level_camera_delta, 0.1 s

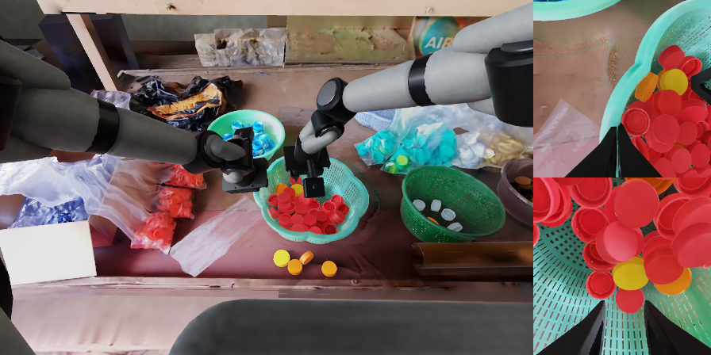R 90 491 473, -1 98 17, -100 0 -9, 31. L -21 478 440, 32 83 45, 95 -30 -12, 1. Base. Camera 564, 0 72 69, 100 0 0

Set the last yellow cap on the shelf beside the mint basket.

R499507500500497500501 L500500500500500500499 B500500500
